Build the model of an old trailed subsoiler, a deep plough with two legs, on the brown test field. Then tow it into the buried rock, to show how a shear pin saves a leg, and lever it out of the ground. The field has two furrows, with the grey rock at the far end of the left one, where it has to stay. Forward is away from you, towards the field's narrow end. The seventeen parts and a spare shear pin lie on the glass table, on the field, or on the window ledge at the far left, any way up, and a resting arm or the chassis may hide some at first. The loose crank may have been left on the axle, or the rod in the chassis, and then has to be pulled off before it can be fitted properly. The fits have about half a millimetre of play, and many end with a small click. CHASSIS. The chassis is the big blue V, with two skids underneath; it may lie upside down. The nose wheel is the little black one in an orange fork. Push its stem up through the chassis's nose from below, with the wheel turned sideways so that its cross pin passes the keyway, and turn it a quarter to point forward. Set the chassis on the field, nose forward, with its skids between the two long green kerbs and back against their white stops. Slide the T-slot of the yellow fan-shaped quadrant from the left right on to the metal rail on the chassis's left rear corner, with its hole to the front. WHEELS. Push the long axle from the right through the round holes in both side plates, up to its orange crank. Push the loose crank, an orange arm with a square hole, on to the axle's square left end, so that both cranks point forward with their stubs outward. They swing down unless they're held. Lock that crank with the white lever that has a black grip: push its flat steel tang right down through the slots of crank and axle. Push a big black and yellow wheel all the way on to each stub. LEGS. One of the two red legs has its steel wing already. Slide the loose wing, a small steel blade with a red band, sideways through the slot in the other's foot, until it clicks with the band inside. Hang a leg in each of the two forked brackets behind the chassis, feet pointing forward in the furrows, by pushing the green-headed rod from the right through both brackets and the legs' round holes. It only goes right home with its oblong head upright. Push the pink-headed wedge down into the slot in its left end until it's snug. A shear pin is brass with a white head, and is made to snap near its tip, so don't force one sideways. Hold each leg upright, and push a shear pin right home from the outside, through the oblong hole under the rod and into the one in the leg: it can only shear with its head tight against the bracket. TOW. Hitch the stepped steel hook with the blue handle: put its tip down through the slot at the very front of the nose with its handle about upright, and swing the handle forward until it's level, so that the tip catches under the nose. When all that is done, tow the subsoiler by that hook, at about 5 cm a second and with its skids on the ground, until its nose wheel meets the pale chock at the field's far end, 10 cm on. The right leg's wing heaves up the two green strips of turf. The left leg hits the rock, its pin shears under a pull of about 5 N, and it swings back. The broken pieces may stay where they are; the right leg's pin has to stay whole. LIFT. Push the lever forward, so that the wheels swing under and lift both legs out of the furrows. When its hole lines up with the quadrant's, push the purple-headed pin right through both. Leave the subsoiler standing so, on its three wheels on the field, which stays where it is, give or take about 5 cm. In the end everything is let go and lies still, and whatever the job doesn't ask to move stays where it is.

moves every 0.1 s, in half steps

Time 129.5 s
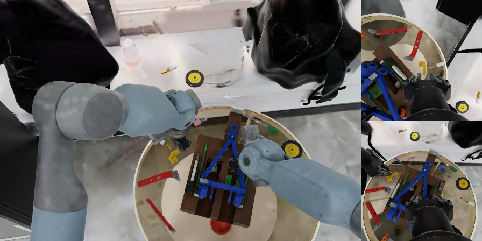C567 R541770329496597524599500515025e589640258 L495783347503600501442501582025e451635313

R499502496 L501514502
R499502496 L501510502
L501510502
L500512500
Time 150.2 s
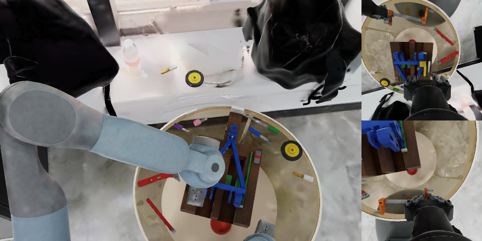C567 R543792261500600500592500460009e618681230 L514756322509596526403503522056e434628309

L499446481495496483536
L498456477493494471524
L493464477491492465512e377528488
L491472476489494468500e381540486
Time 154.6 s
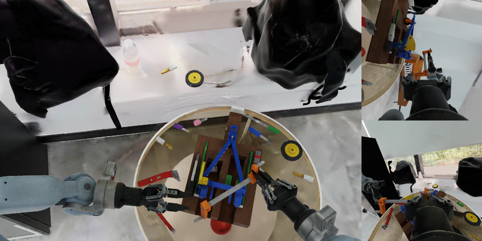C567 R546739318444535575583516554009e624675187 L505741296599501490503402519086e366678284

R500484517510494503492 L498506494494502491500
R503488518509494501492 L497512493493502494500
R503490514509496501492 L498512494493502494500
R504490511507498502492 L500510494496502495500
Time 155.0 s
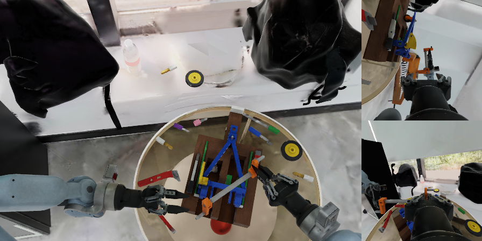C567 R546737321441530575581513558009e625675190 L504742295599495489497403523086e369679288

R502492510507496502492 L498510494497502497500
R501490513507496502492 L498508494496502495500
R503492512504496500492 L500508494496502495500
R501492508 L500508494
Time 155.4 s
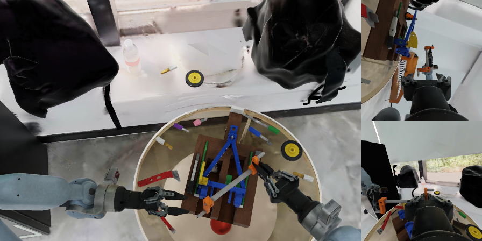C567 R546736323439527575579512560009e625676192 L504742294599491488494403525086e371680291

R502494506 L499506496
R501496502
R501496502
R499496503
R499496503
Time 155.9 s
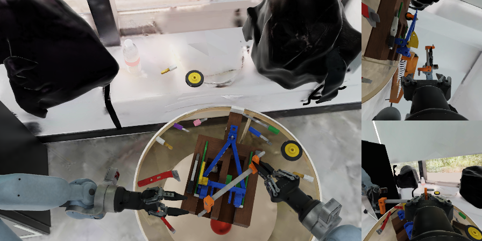C567 R546735324439526574579511561009e625676192 L504743294599491488494403525086e371681291

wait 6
L506500500
L513498499
L515496500501500502500
L515494500
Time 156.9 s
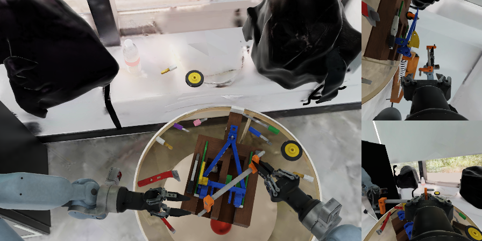C567 R546735324439526575579511561009e625676192 L506743293599492488496403525086e372681292

L516492502503502501500
L518494502
L518492502
L517492500501500502500
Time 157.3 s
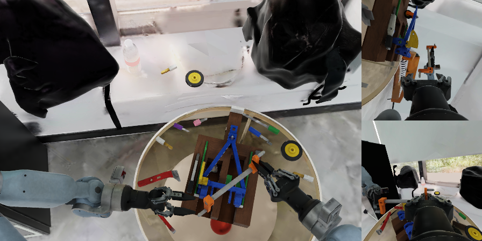C567 R546735324439526575579511561009e625676192 L509743294599494487497403524086e374681294

L513492499
L513490499
L515494500
L516496498
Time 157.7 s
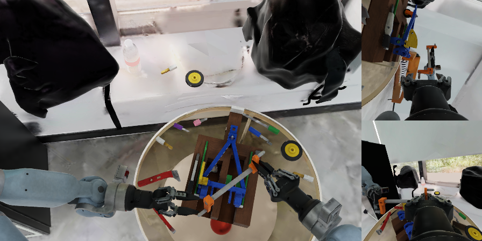C567 R546735324439526575579511561009e625676192 L512742294599494487498403524086e375681295

L516496498
L516496498
L516494498
L516496496500502500500
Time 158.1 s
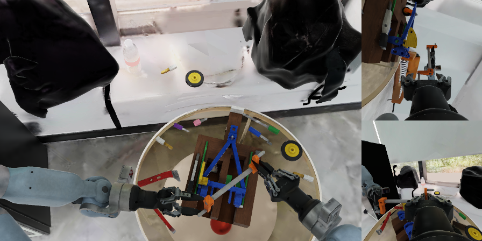C567 R546735324439526575579511561009e625676192 L515742293599495487498403524086e377681297

L516496496
L513496499
L507496502
L504496500
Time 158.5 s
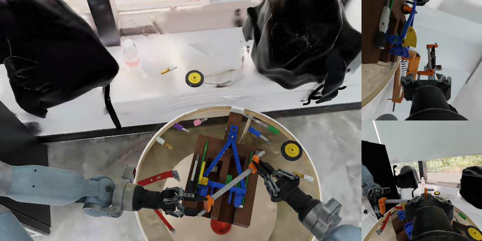C567 R546735324439526575579511561009e625676192 L516742293599495486498403523086e378681298

hold
hold
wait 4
L500500500502500499460
L500500500503500501460
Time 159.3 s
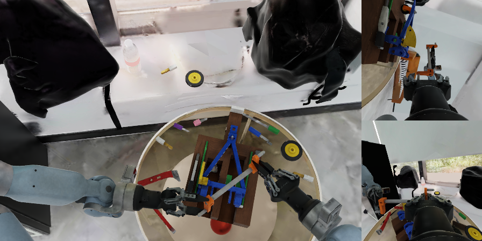C567 R546735324439526575579511561009e625676192 L517742293599495486498403523069e378681298

L499500498501500502460
L499500498500500500460
L497500499500500500460
L498500501500500500460
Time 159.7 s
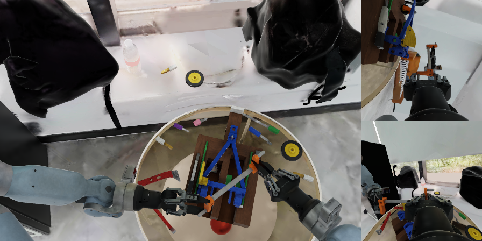C567 R546735324439526575579511561009e625676192 L517742293599495486498403523062e378681298

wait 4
L497500497
L494500496
L492500495
L491500493
R504500500 L489500489
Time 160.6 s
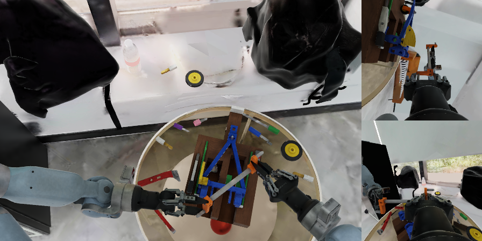C567 R545735323438526574578512561009e625676192 L516741292599495486498403522062e377681297

R507502502 L487500488
R510502503 L487500488
R513502506 L486500486
R516504507 L500500500
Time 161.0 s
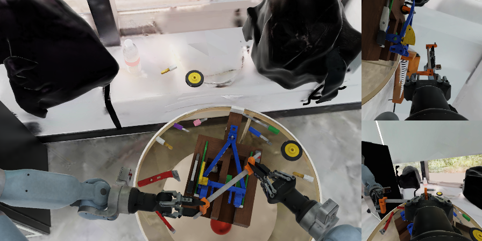C567 R543734322437526573577512563009e625676193 L514741292599495487498403522062e375681295

R521504509 L500500500
R520504507
R504502500
hold
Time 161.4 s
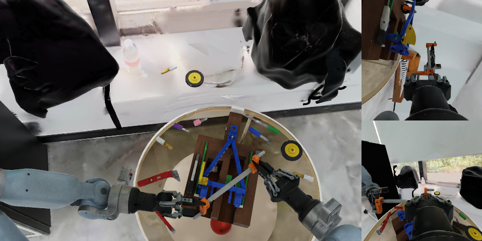C567 R546735324439526575579511561009e625676192 L514741291599495486498403523062e375680295

hold
L497500497
L494498496
L491498493
L488498492
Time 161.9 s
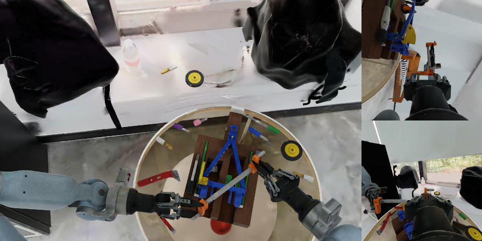C567 R546735324439526575579511561009e625676192 L512741290599495486498403523062e374680294

L493498494
L493498494
L491498493
L491498493
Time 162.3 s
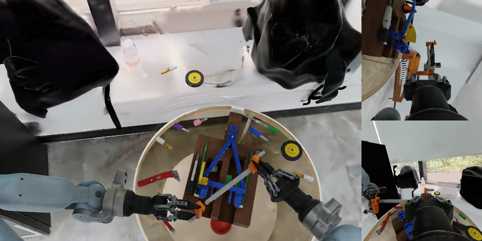C567 R546735324439526575579511561009e625676192 L511740289599495486498403523062e372680292

L496498495
hold
hold
hold
R526494490495512498492 L482508503506494504490
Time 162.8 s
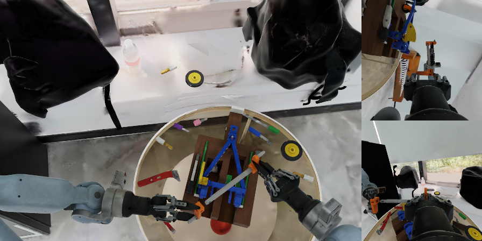C567 R547735323440527575580512559009e624675190 L510740289599496487499402522062e371680290

R552490480489526494492 L464518506511488511490
R559494475487530494492 L469528525513484516490
R550504474487528494492 L487530544515482518490
R553518475485526495492 L492532550515484518490
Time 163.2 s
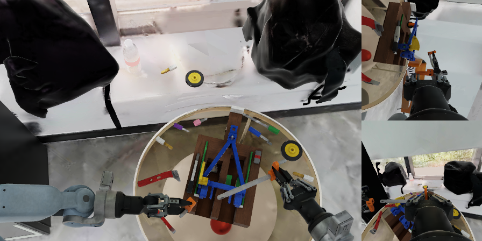C567 R561737319460538583591512539009e623675178 L504747295600509498509401512062e365678282

R550526474485526495492 L491530549515484518490
R532518483492516497492 L495518532511490511490
R528520483492516497492 L496516529508490510490
R546532480487524494492 L493528543513486516490
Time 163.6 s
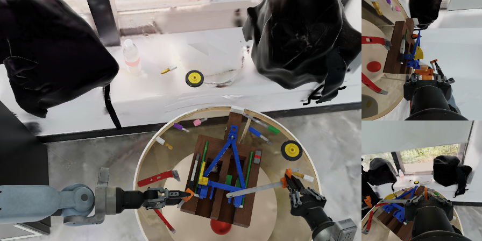C567 R570742315475546585597511522009e621675172 L503753303598519508519402505062e364678279

R529526482490516497492 L495518532509490512490
R529524482490516497492 L500502511542506507490
R548534479487524494492 L501500502579516510490
R532526483492516497492 L500498504557512508490
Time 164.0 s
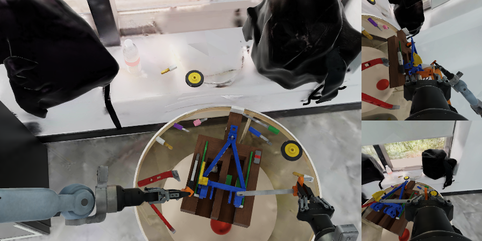C567 R579747311489553584599509507009e620675170 L502754305597522512525408469062e363678279

R528528485490514497492 L501502502552512507490
R544540481487522494492 L500500504575516510490
R532534483490518495492 L499502503559512507490e498506494
R524540484490514497492 L500500504554510507490
